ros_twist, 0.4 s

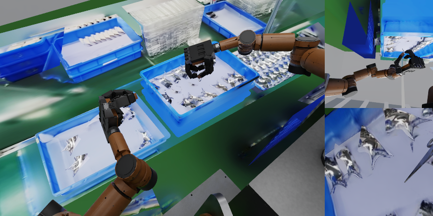R 541 -274 221, -35 -2 -94, -90 -27 34, 0, tips -94 -87 134, -86 -95 130, -43 -75 97, -37 -90 42, -19 -109 34. L 505 129 366, -5 -100 -5, 71 0 -70, 51, tips -97 74 149, -104 127 153, -80 144 150, -37 91 42, -18 109 34. Camera -5 353 986, 50 -36 -79, -59 -81 0

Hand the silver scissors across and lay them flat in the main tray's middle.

right_twist: {linear: {x: 0.002, y: -0.004, z: -0.015}, angular: {x: -0.13, y: -0.06, z: 0.14}}
right_gripper: {position: 0.000}
right_thumb: {thumb_x: 0.000, thumb_y: 0.000, thumb_z: 0.000}
right_index: {index_x: 0.001, index_y: 0.002, index_z: -0.002}
right_middle: {middle_x: 0.000, middle_y: 0.000, middle_z: 0.000}
right_ring: {ring_x: 0.000, ring_y: 0.000, ring_z: 0.000}
right_little: {little_x: 0.000, little_y: 0.000, little_z: 0.000}
left_twist: {linear: {x: 0.000, y: 0.001, z: -0.001}, angular: {x: 0.00, y: 0.00, z: 0.00}}
left_gripper: {position: 0.050}
left_thumb: {thumb_x: 0.000, thumb_y: 0.000, thumb_z: 0.000}
left_index: {index_x: 0.000, index_y: 0.000, index_z: 0.000}
left_middle: {middle_x: 0.000, middle_y: 0.000, middle_z: 0.000}
left_ring: {ring_x: 0.000, ring_y: 0.000, ring_z: 0.000}
left_little: {little_x: 0.000, little_y: 0.000, little_z: 0.000}
